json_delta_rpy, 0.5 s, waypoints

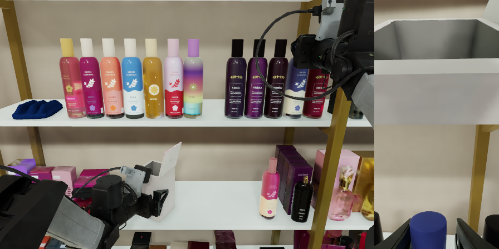R 492 -286 489, 99 7 13, 7 -100 0, 37. L 515 86 85, 87 -48 -9, -48 -87 0, 82. Camera -124 -7 498, 95 -1 -32, -1 -100 0

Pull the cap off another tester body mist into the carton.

{"right": {"position": {"x": 0.8, "y": 2.5, "z": -3.2}, "rotation": {"roll": 0.5, "pitch": 1.1, "yaw": 0.0}, "grip": 0.00}, "left": {"position": {"x": -3.3, "y": 1.3, "z": -3.3}, "rotation": {"roll": 0.0, "pitch": -0.4, "yaw": 0.0}, "grip": 1.00}}
